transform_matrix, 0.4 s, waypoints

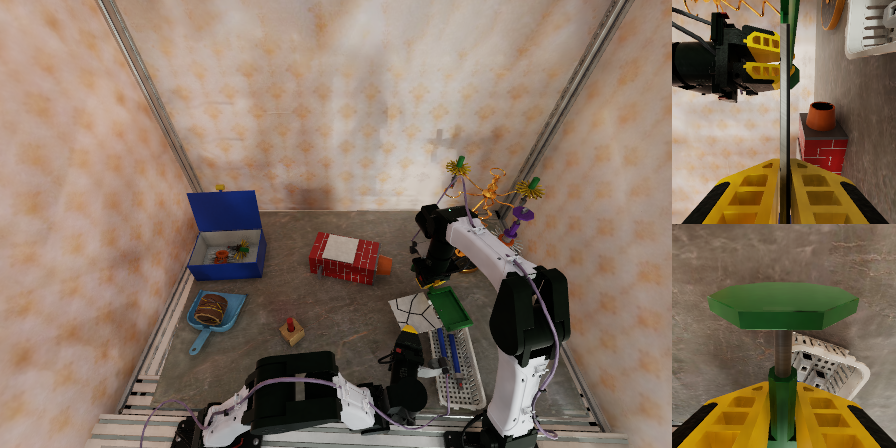R 356 -209 125, -5 0 -100, 29 -96 -2, 14. L 218 -133 129, 98 -22 -1, -1 1 -100, 5. Camera -86 24 823, 69 3 -72, 4 -100 -1
right matrix: 0.956 0.290 -0.048 0.356 0.290 -0.957 0.002 -0.209 -0.045 -0.016 -0.999 0.125; gripper: 0.014
left matrix: -0.218 -0.006 0.976 0.218 -0.976 0.013 -0.218 -0.133 -0.012 -1.000 -0.009 0.129; gripper: 0.005

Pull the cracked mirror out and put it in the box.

right matrix: 0.956 0.292 -0.019 0.358 0.292 -0.957 0.003 -0.210 -0.017 -0.009 -1.000 0.129; gripper: 0.000
left matrix: -0.235 -0.006 0.972 0.218 -0.972 0.014 -0.235 -0.135 -0.012 -1.000 -0.009 0.131; gripper: 0.000
